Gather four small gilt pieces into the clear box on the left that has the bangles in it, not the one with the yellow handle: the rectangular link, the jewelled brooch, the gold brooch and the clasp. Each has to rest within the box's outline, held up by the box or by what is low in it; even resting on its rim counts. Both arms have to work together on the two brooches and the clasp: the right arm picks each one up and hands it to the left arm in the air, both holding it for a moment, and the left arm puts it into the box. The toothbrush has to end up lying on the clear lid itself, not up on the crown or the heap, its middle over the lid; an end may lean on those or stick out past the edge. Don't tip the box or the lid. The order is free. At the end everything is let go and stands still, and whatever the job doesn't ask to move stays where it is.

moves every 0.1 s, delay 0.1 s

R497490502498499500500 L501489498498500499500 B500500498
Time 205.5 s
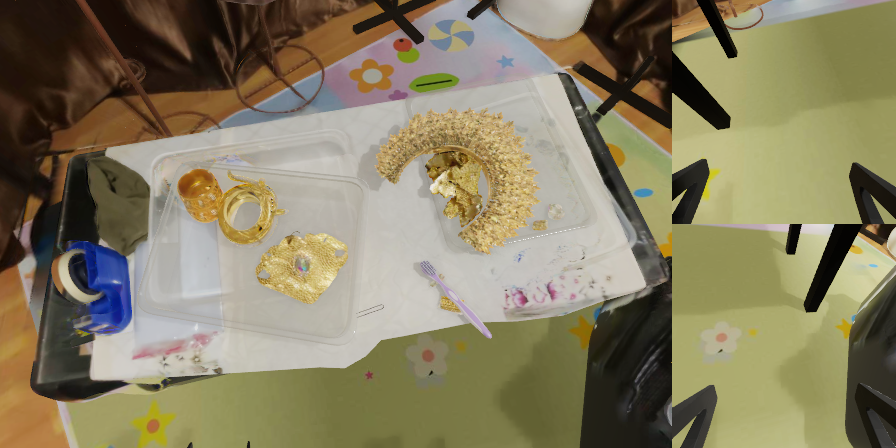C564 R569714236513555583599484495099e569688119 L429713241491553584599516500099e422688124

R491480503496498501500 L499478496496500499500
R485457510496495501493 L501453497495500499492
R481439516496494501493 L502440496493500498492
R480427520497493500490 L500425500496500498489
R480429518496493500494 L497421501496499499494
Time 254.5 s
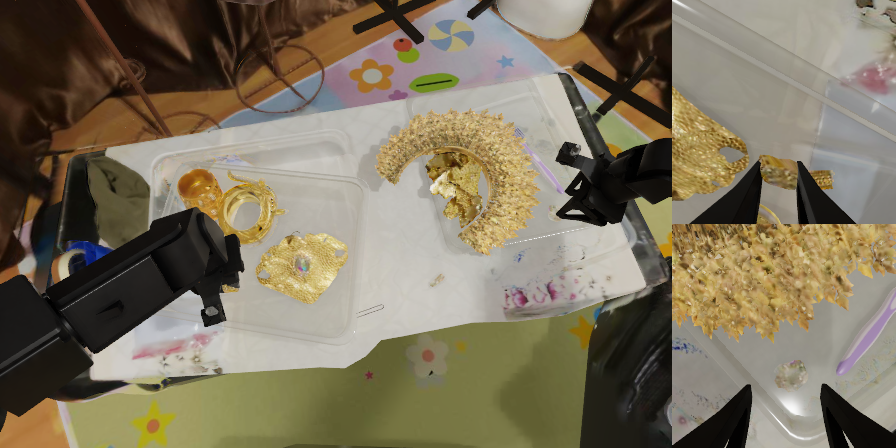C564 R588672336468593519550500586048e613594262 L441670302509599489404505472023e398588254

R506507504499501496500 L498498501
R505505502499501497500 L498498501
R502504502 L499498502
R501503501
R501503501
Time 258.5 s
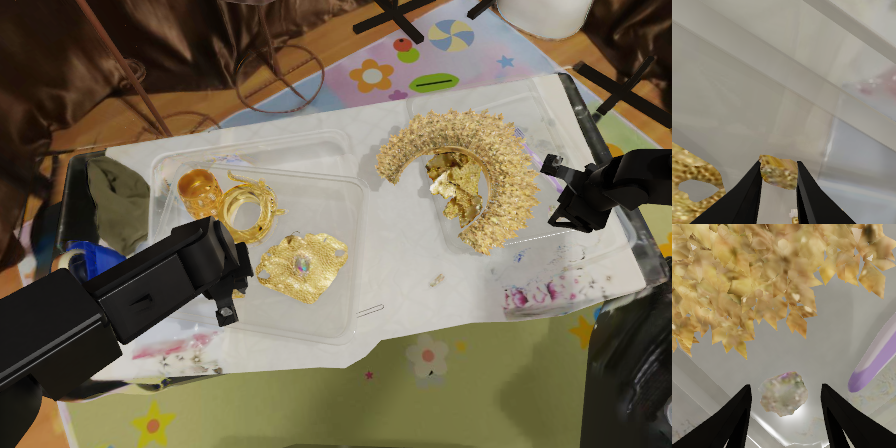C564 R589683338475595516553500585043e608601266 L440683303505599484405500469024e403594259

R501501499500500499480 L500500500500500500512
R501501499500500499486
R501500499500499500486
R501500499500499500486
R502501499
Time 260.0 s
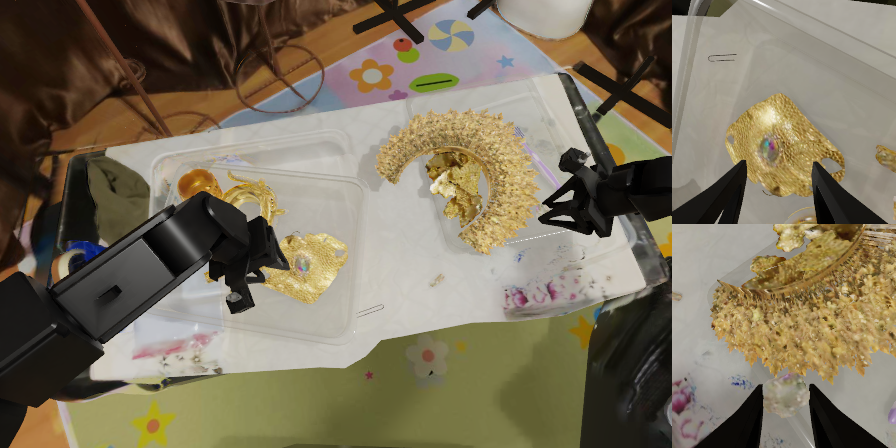C564 R574665330439577520543512589031e621597257 L464660305545589490413541472046e398592254

R479467490504499521490 L531473508504500482505
R480471486503497519490 L532473508504499482500
R480468488504497519490 L533473508503499482506
R479467490504498520490 L534473508503500482500
R480467488503498520490 L534473509504500482505
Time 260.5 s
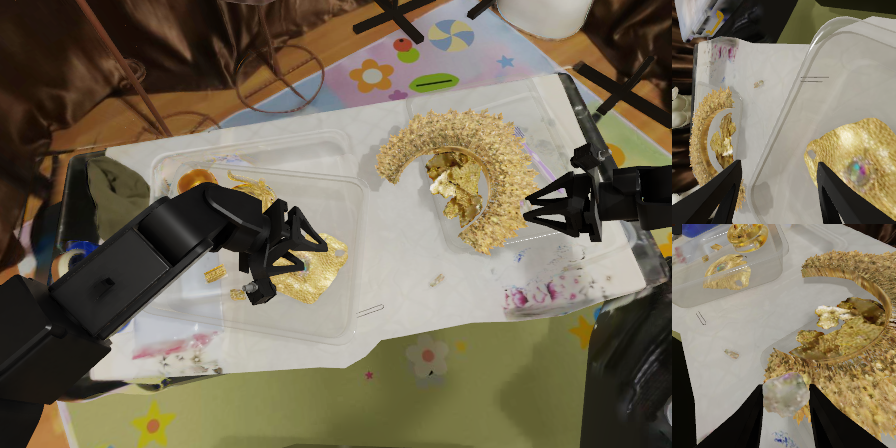C564 R561652325416551521534519592031e626601252 L481647306572569492432568473054e398597254

R481468488503498519490 L533473509503499482500
R481467488504498519490 L533474508502499482505
R481467488504498519490 L534473508503499482500
R482468488504497519490 L533473508503499482506
R482468488503497519490 L533473508503500482500
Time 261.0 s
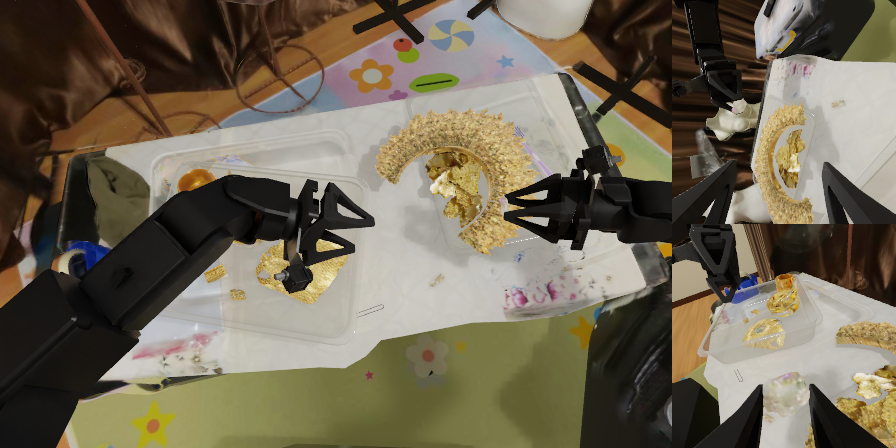C564 R549640320404519519523523594031e628606251 L500634309591542494458587475061e401604258

R479469489504497518490e500518498 L533474508503500482505e515525512
R475468487504497519490e497520499 L534474508502499482500e518526512
R472467486504496521490 L532475507502499483500
R473467485504495519490 L528478507503500486500
R477469488504496517490 L521485506501500491500
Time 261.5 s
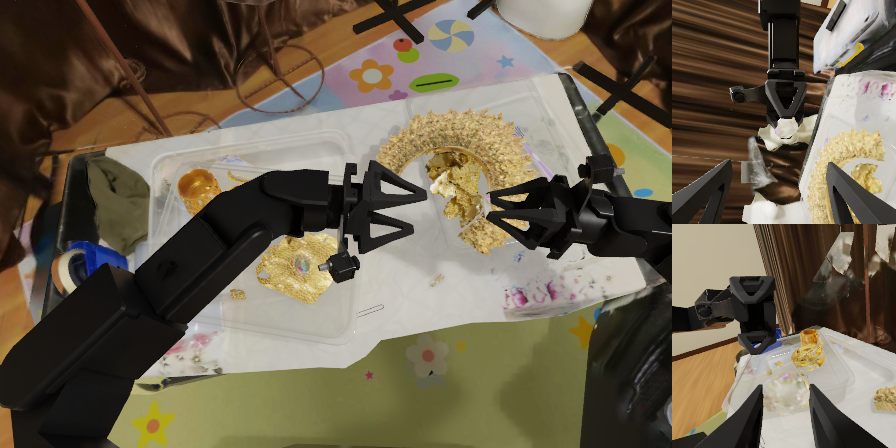C564 R538628315402486515512524596031e627615250 L517621310599512495487597479066e409614263

R481474489504497514490 L515494505500499496500
R487480493502498510490 L509497504
R488485495502498506490 L507498503
R489486498502499504490 L508499503
R488488498502499503490 L508499502
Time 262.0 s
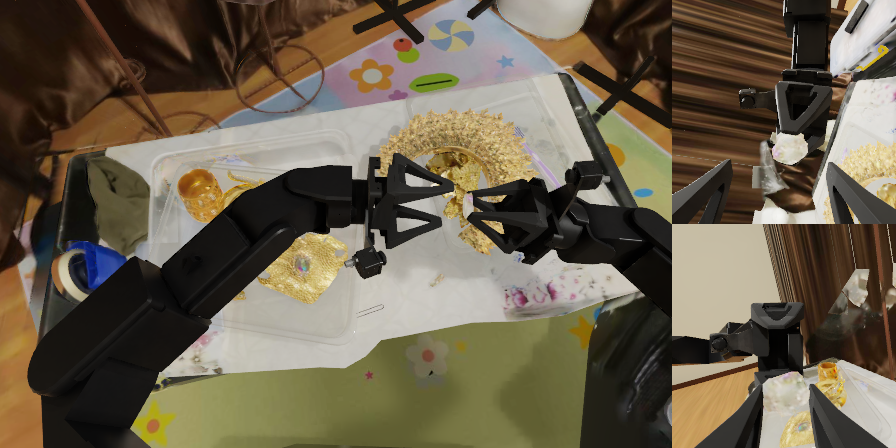C564 R530621312406469512505522597031e623620252 L524619311600507495492597479066e414617266

R492489498502499503490 L505499502
R493491499 L501499503
R493491499 L499500503
R492491499 L499500503
R492491498 L499499502
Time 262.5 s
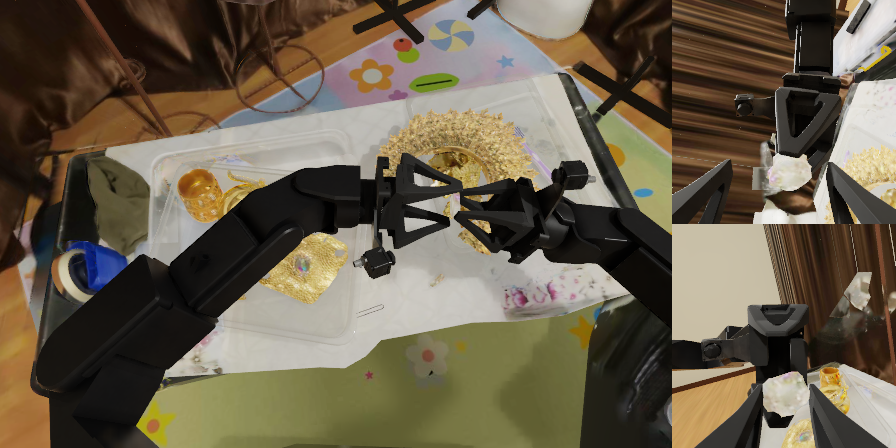C564 R526620312406468511504522598031e621621254 L526619311600506495493597479066e416617267

R494491499 L499500502
R497491499 L499499502
R499491499 L499499502
R500491500
R500491499
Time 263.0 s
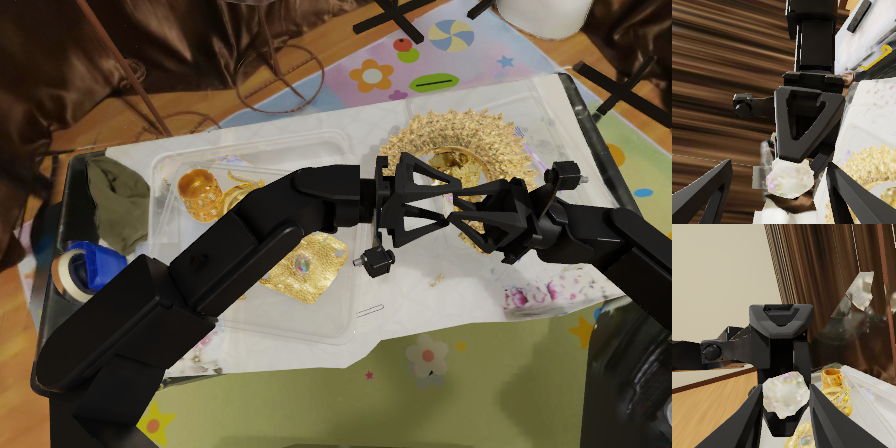C564 R524620312406467511504522598031e620622254 L526619311600506495493597479066e416617267

R500491499
R500492500
R500495500
R500497501
hold
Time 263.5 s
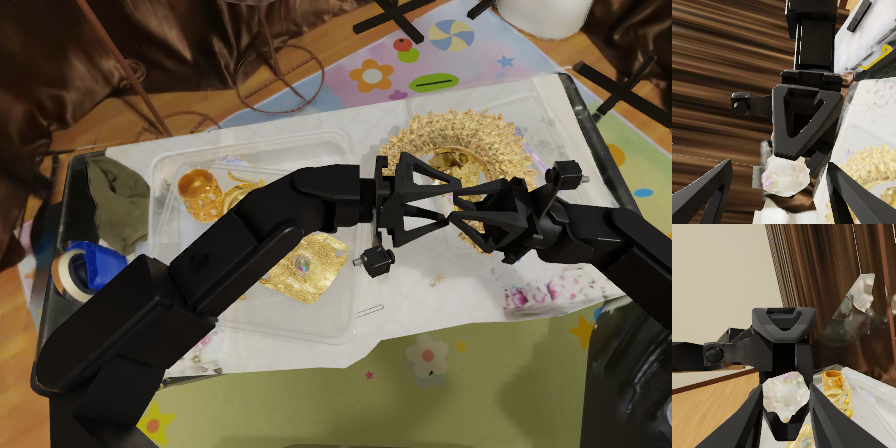C564 R524619311406467511504521598031e620622254 L526619311600506495493597479066e416617267

hold
L500500500500500499460
L500500500500500499460
L500501500500500500465
R500503500 L500500500500500500486
R500503500 L500500500500500500486
